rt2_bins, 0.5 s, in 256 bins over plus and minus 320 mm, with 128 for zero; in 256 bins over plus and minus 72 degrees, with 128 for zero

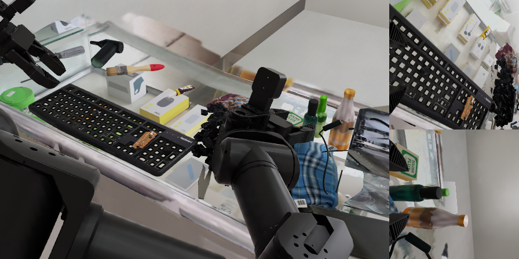R 643 -279 90, 93 -16 -34, -17 -99 -1, 58. L 463 264 111, 37 -55 -75, -83 -56 0, 54. Camera -152 -551 667, 67 45 -59, 56 -83 0

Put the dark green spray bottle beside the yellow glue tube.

0 130 130 129 128 128 116 119 128 128 128 128 128 128 108
